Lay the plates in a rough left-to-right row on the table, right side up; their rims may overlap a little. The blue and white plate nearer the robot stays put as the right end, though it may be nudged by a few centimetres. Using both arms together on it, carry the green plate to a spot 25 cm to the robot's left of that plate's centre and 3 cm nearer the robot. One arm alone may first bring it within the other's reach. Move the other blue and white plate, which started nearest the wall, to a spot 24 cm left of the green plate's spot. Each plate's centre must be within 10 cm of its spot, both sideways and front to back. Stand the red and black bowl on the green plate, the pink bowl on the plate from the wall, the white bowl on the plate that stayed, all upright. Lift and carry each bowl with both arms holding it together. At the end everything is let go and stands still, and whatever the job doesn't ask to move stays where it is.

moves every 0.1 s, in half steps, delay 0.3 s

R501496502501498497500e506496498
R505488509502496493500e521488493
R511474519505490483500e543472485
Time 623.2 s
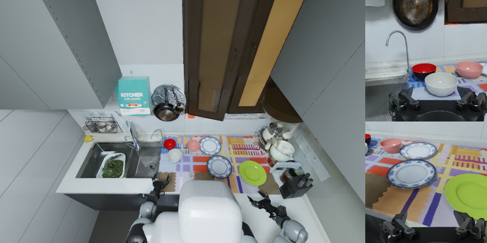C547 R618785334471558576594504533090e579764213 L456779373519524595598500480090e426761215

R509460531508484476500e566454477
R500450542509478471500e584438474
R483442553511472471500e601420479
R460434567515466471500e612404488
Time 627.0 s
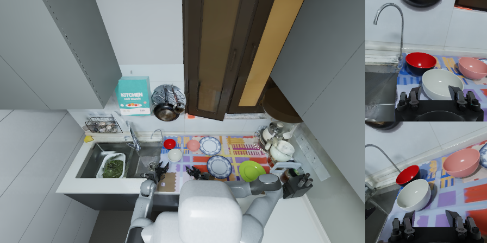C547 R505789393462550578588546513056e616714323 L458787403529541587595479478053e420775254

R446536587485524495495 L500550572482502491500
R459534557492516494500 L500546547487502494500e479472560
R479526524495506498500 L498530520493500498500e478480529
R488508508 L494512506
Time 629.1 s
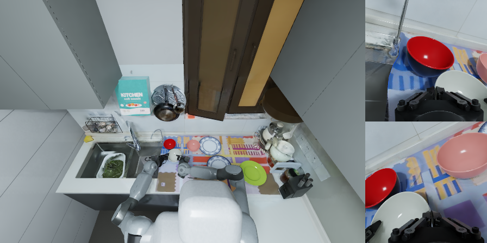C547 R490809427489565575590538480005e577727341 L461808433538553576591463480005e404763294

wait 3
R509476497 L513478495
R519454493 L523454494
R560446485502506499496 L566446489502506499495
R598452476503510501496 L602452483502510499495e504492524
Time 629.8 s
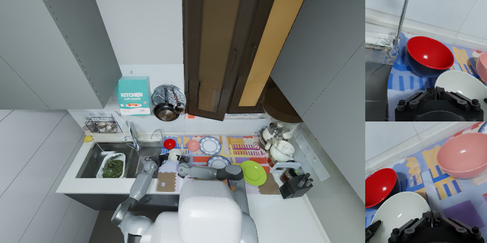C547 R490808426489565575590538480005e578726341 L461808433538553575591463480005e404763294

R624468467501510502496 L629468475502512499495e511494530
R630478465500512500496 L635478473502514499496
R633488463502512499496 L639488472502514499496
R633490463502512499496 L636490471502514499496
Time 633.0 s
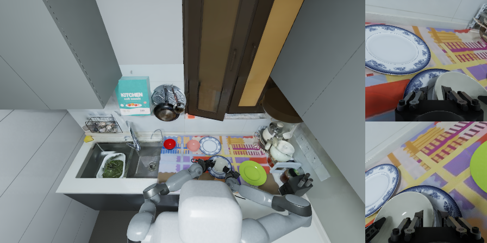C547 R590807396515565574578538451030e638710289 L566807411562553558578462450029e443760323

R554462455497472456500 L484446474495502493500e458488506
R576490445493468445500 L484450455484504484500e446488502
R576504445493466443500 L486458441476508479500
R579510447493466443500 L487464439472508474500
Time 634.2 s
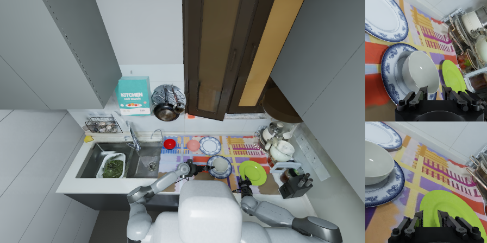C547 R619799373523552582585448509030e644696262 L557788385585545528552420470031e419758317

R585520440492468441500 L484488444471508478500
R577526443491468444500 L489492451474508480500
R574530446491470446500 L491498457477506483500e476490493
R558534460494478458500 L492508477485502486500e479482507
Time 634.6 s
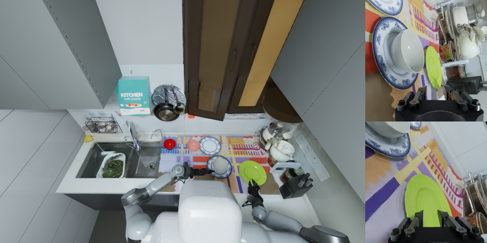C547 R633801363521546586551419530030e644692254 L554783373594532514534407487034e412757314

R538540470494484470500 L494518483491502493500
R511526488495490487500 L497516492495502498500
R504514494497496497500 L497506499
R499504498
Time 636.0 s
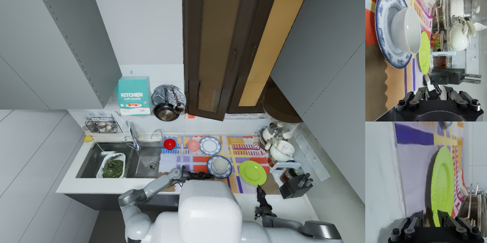C547 R647814358520543588509410542029e644697262 L553783365598521505521402501035e408755313

R501502510504500499471
R499498503508498497481 Le490470527
R499498498509498495500 Le489466529
R492478488514498493500 L513508500
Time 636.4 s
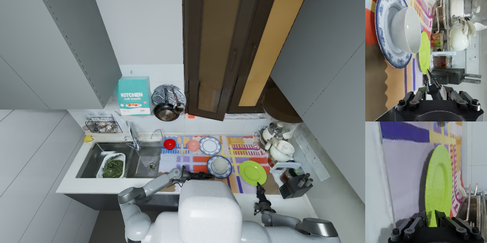C547 R648813364520541589508409540012e644698264 L552784365597522505522402501035e407752315

R483458483522496490500 L528514501
R443450465520478491500 L546524503
R406450455514462493500 L554530504
R399458442506458498500 L561532504e551504531
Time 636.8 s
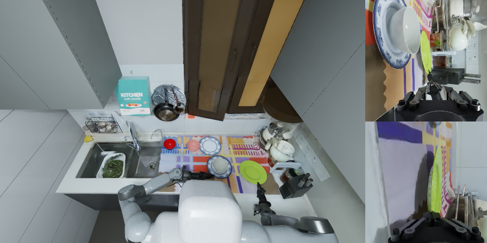C547 R648809363520531593503405530002e644700266 L554784365598521505521402500035e408750319

R403462441500456500499 L559532505e554500532
R424468453500466500499 L547528507
R447474464502476499499 L537522508498498501500
R472484482500486500499 L516514509
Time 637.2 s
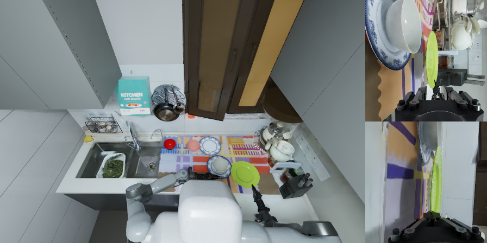C547 R628800355494522597493403522002e644697262 L566789365598521505521402501035e417753322

R496492495 L501508504
R505492502 L495506504
R501492504 L497504503
R501494504 L499504503
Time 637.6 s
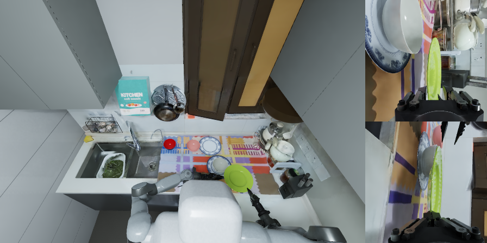C547 R618797348478523595490403521002e644693258 L573791365598521505521402502035e424754324

R501494504 L499504503
R499494504 L497502503
R501496502 L497500503
hold
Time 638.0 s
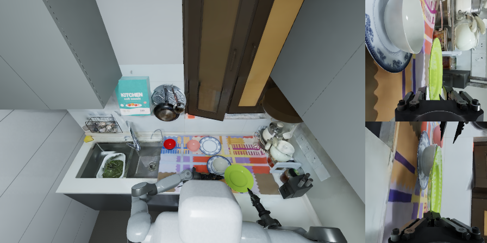C547 R618797348479523595490403521002e644692257 L573792365598522505521402502035e423754324

hold
hold
hold
L522510501
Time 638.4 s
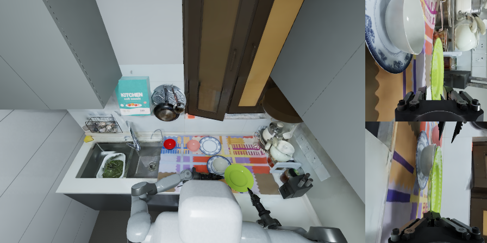C547 R618796349479522595490403521002e644692257 L572792366597522505522402502035e424754325

L540520501502502499500
L550520497
L545520501
L529512503501500502465
L511506500501500502465
L499506503501500502476
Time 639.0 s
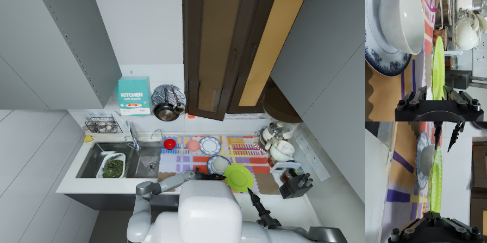C547 R618796349479522595490403521002e644692257 L580795366598521505521402501035e430755326

L500502500e499492509
Le499492509
hold
hold
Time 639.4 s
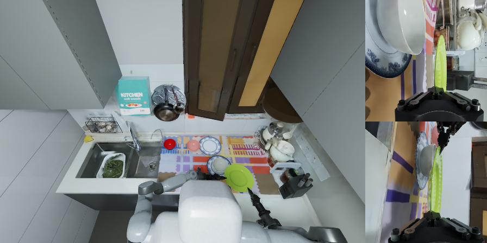C547 R618796349479522595490403521002e644692257 L582796366598522505522402501002e433755327

hold
R477494508 L476492504498496501498
R454488514500496500499 L452486508
R420486526499494503499 L417484519497492499498
R398486534499492503499 L394486523497490499498
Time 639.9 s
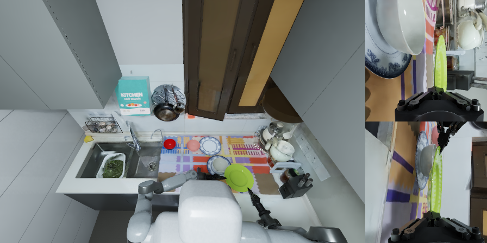C547 R617796349479522595490403521002e644692257 L582796366597522505522402501002e432754327

R381490540497490503499 L378488526496490501498
R379492543497490503499 L376488527496490501498
R377492543497490503499 L375490529496488501498
R375496542497490503499 L372492528496488501498
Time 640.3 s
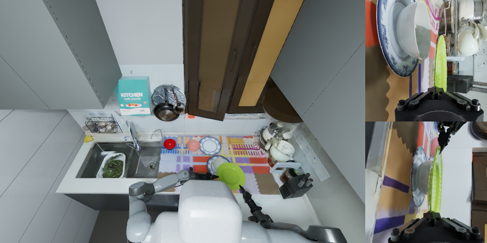C547 R600794354474524593489403522002e644693258 L564794369597523509523403504002e417751323

R375496542498488505499 L372494528496488501498
R374496545498488505499 L372496528496488501498e428468451
R374502545499490503499 L373502530496488501498
R372508545499490503499 L371506531496488501498
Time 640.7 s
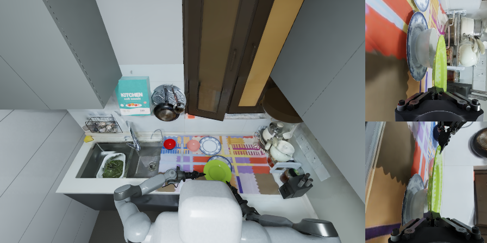C547 R573794363465526590489404524002e643701267 L535793375595525516524403509002e398744315

R376528544497488503499 L377526529497488503498
R379542543497488503499 L380542527497488503498
R413564531497490503499 L414566520496490501498
R442578521497494503499 L445580513498492501498
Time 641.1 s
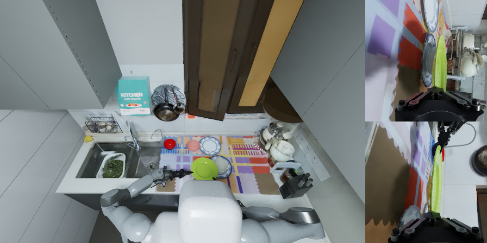C547 R551795370459527587489404525002e641710279 L513794379594527522524404513002e387739307

R473570507 L476572504
R487552500 L488554502e514508516
R496528499495498498533 L499528503498500507532e505490520
R496514499490498495533 L499514503496500512532
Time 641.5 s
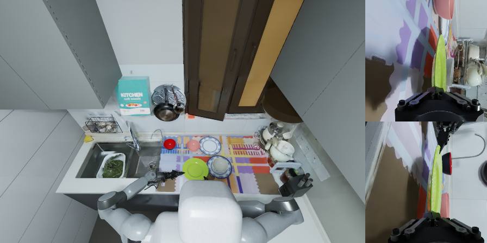C547 R537808375455529584489404527002e634722293 L498806382592527527524404515002e385738304

R497500499489500493526 L499500503496500514526
R501500497489500493508 L499502496496500514508
R501498497492500496500 L501498496498500507500
L503496497e497488510
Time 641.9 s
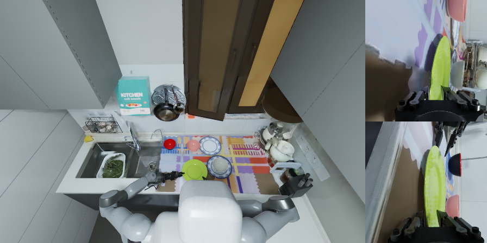C547 R536813375455534583486406531029e632724296 L496813383590534527530406517029e386738306

Le499490509
R499504498
R499504498
hold
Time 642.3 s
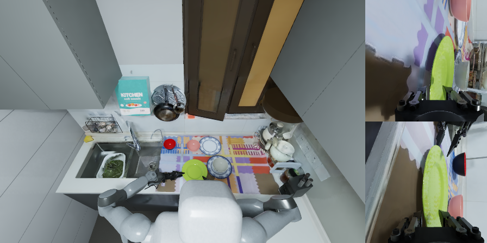C547 R536813375456538581484408535034e633721295 L496812383589538527534408518033e384735307

hold
R512498474 L483500493
R525496451 L466496489
R534486452491512518500 L453486487
R537474466484524533500 L452476483
R529462486479532543500 L487454505499494504500
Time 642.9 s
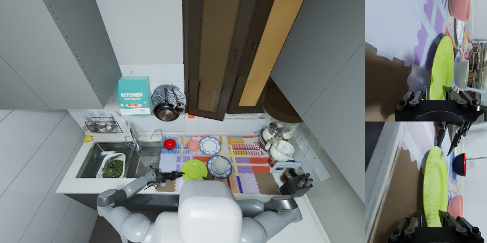C547 R537813372456538581484408535034e634721294 L494812382589538527534408519033e383734306

R523458498477536548500 L523436530498490507500
R517454507478536552500 L562436550501490504500e509486531
R517454507478536552500 L568460565502488506500e526502544
R520454508478536550500 L573482563498488507500
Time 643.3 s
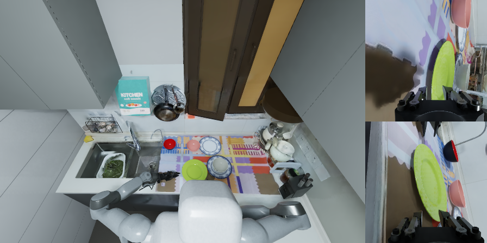C547 R543808367461538584514413547034e637718286 L488807382586541530536409521033e379729303

R518452509478536550500 L573486568498488507500
R518452509480536552500 L573490574500486506500
R518452509480536552500 L570494577500486506500
R517454507478536550500 L568498573498486507495e565542541
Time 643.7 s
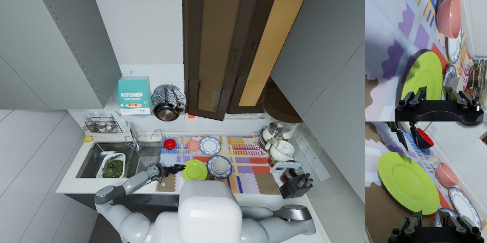C547 R547800368469540586557435551034e639715282 L501800394581545537538411525033e384730311

R518450509478536550500 L565496577499486509495e570546537
R519446512480536552500 L565500577498486507494
R520446514481536549500 L565504577498484507500
R519448512481536549500 L563508577499484509500
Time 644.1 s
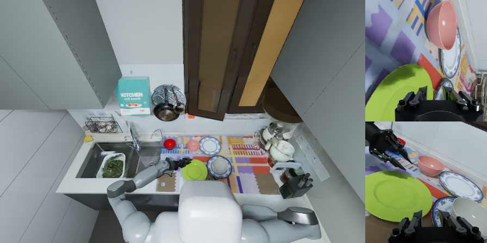C547 R550793368476546586587471540034e641711277 L516799409574550544540414530031e396736321

R517446513480536552500 L565510575501486508500e596530536
R517450513481536547500 L553520566500486506500e591532523
R519450517484534544500 L541532556498486505500
R513466512489524534500 L522540537498490505500
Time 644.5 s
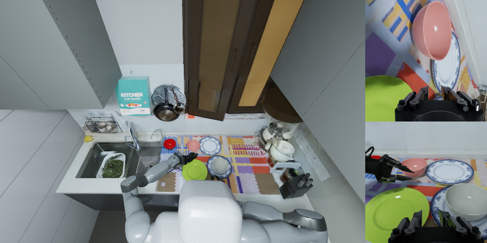C547 R554785369480553583598512515034e643706273 L530800424567555551542416535027e413741329

R515478512493518524500 L511534524499494504500
R509490507496510512500 L498524511
R505492507 L499510503
R502494506 L498504501
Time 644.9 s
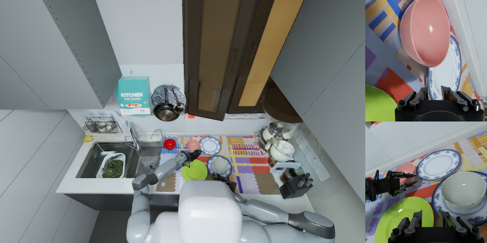C547 R556779370481558579591540492034e643702269 L538806433561557555542418539027e427745333

R501496504
R501496504
hold
hold
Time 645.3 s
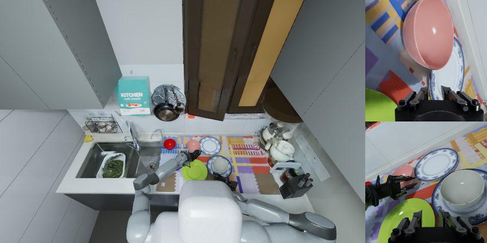C547 R557778371482558579590543489034e644701268 L538807433560557556542418539027e428746333

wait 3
L507522508
L512544515
L518540521
L521522529
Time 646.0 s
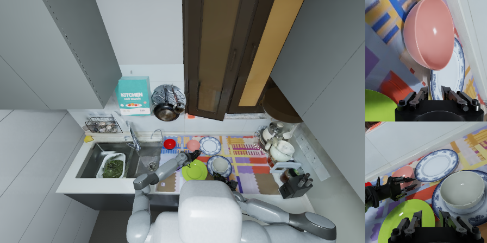C547 R557778371482558579590543489034e644701268 L538808434560557556542418539027e430746334

L526502531
L521498531
L507500519500498500473
L499498509500500500473
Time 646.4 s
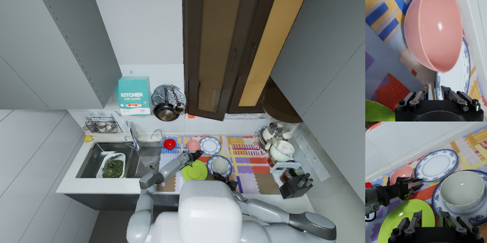C547 R557778371482558579590543489034e644701268 L543814438560558555542418539027e438747335

L498498505500500500483
L497500503500500500491
L498500501500500500491
L498500501500500500492
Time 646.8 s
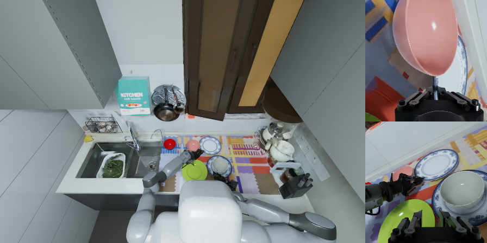C547 R557778371482558579590543489034e644701268 L546814440560557555542418539009e442746337

L498496501
L498492501
L497462499505500496492
L497432499509498490492
L500404494521500476493
L506394487532502463495
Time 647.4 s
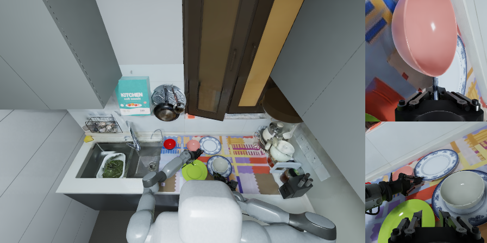C547 R557778371482558579590543489034e644701268 L545813440561557556542418538008e441746336

L504442486530502464500
L509478490527502469500
L505502496515500482500
L498506501502498495498e507514489
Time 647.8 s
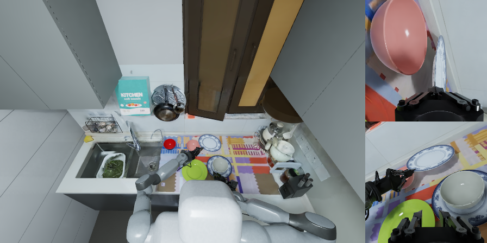C547 R557778371482558579590543489034e644701268 L544796440568535564526406524002e432748333

L501490504
L506486500
L508488499
L506488500
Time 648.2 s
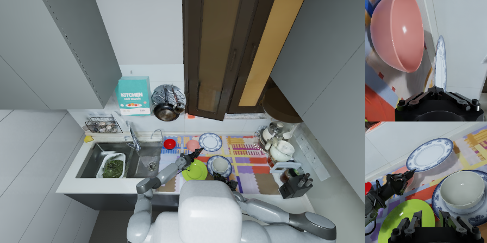C547 R557778371482558579590543489034e644701268 L544797439571523567517403516002e432752329

L504490501
L503492501
L503496501
L500496500
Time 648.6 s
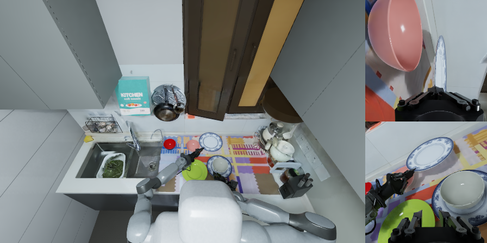C547 R557778371482558579590543489034e644701268 L545796439571523566516403516002e432753329

hold
hold
hold
hold
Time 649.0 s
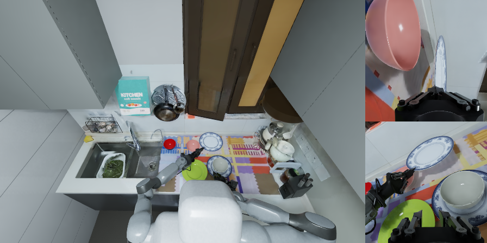C547 R557778371482558579590543489034e644701268 L545795439571522566516402515002e432753329

L474500488
L452500472
L418504455499500503498
L405500436
L393494432496500501498
L394494427e397496424
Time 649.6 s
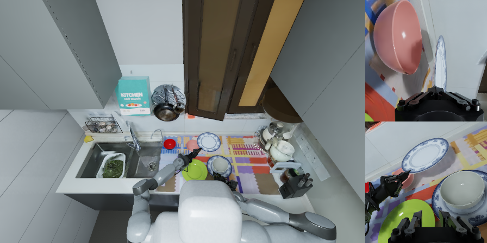C547 R557778371482558579590543489034e644701268 L537794436571522567516402515002e424752325

L396492427496502501498e405492417
L392496428
L391494431
L390494429496500501498
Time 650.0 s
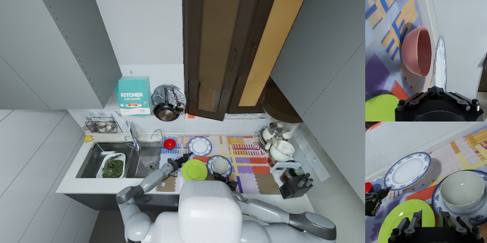C547 R557778371482558579590543489034e644701268 L514794424571525566518403517002e403750313

L392498428
L392494430e432450422
L390498429496502501498e440446421
L386500430
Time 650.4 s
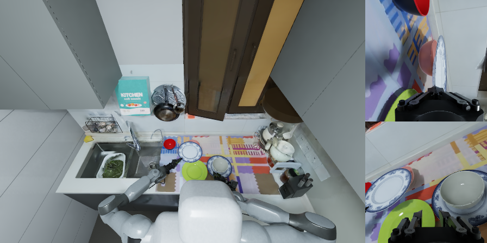C547 R557778371482558579590543489034e644701268 L491793410570527566520404518002e385742298

L387502434497500503498
L387512432
L389530433496498501498
L390548435495498504498
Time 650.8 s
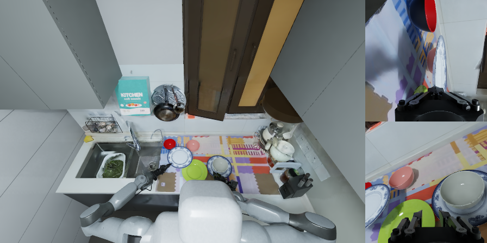C547 R557778371482558579590543489034e644701268 L468792397570528565521404519002e372730284

L418576448493500505498
L442588468
L474576481
L486564490
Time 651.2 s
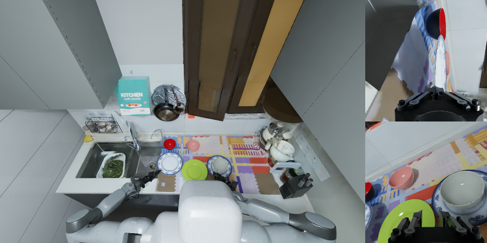C547 R557778371482558579590543489034e644701268 L447797384570530565522405520002e367719276

L495534498496498506532e507518495
L497518497491500510532e499498492
L497504497489500510525
L496506495489500510508
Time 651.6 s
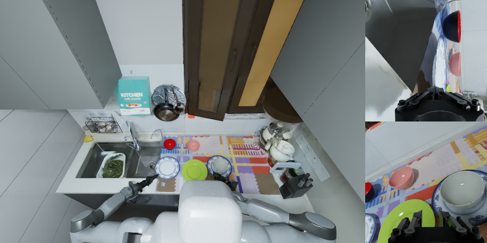C547 R557778371482558579590543489034e644701268 L442810381570532564524405522005e368723276

L499504496494500506500
hold
L499504496
L497504497
